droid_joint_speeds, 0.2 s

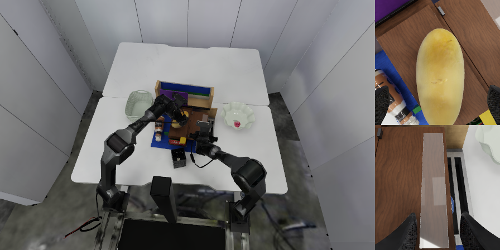R joints 45 99 -57 -60 38 93, 359 -110 146, 70 -7 -71, -7 -100 2, 39. L joints -35 114 -108 1 66 1, 408 38 208, 30 -20 -93, -58 -81 -1, 97. Camera -158 -44 1065, 52 3 -85, 9 -100 3

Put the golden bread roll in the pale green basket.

[-0.07, 0.15, 0.00, -0.18, -0.12, 0.17, 0.61, 0.00, 0.17, 0.11, 0.00, -0.27, 0.00, 0.00]
